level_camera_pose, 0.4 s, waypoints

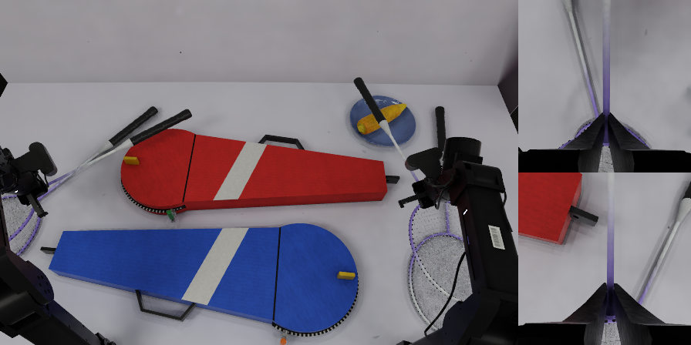R 395 766 411, 10 91 40, 94 -22 26, 7. L -509 761 424, -5 92 39, 54 35 -77, 7. Camera 880, 0 85 52, 100 0 0
R599692353510591540594478526007 L373690356495592539554535423007

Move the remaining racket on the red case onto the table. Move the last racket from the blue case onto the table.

R627692342528590534596476484000 L348692371484592537573536442000
